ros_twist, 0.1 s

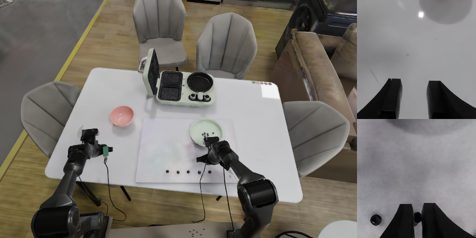R 321 -179 60, 14 2 -99, 18 -98 0, 6. L 292 347 143, 47 9 -88, 17 -98 -1, 24. Camera -99 -29 1029, 56 3 -83, 9 -100 3

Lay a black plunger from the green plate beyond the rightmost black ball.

right_twist: {linear: {x: -0.016, y: -0.004, z: -0.077}, angular: {x: 0.00, y: 0.00, z: 0.00}}
right_gripper: {position: 0.002}
left_twist: {linear: {x: 0.000, y: 0.000, z: 0.000}, angular: {x: 0.00, y: 0.00, z: 0.00}}
left_gripper: {position: 0.023}
